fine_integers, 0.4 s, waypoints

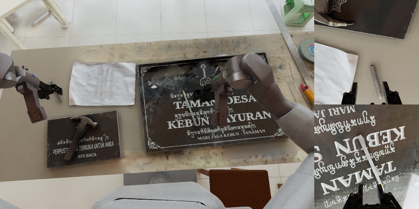R 379 -189 80, -2 29 -96, 15 95 28, 28. L 442 424 74, 3 -1 -100, -27 96 -2, 50. Camera 156 -17 855, 26 0 -96, -6 -100 -2
37852,-18853,8021,-2340,-30610,-4511,2764,44165,42403,7387,-4213,30813,-208,5015

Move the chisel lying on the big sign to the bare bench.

36546,-16029,6344,3542,-31207,-152,2806,33814,35102,7582,3108,30181,-439,5046
